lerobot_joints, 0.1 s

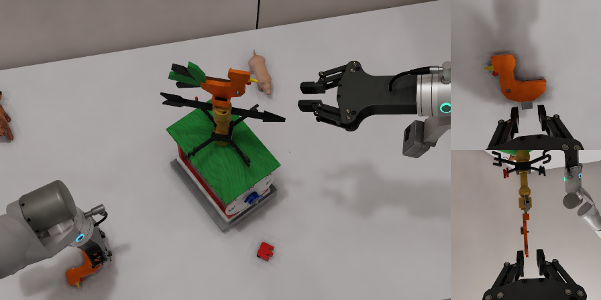R joints 106 56 -123 -82 -92 6 -47, 533 -124 371, 30 89 -34, -95 32 -1, 18. L joints -85 35 124 -71 130 -32 37, 471 213 32, 5 -12 -99, 97 25 2, 28. Camera 183 39 1065, 39 -6 -92, -15 -99 0
{"right_j1.pos": 106.2, "right_j2.pos": 55.5, "right_j3.pos": -122.6, "right_j4.pos": -81.6, "right_j5.pos": -91.9, "right_j6.pos": 5.7, "right_j7.pos": -47.3, "right_grip.pos": 25, "left_j1.pos": -85.0, "left_j2.pos": 35.4, "left_j3.pos": 124.1, "left_j4.pos": -71.0, "left_j5.pos": 130.2, "left_j6.pos": -31.5, "left_j7.pos": 36.8, "left_grip.pos": 39}

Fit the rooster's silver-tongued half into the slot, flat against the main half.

{"right_j1.pos": 106.2, "right_j2.pos": 55.5, "right_j3.pos": -122.6, "right_j4.pos": -81.6, "right_j5.pos": -91.9, "right_j6.pos": 5.7, "right_j7.pos": -47.3, "right_grip.pos": 26, "left_j1.pos": -83.2, "left_j2.pos": 34.4, "left_j3.pos": 124.0, "left_j4.pos": -69.2, "left_j5.pos": 130.0, "left_j6.pos": -30.6, "left_j7.pos": 36.2, "left_grip.pos": 33}
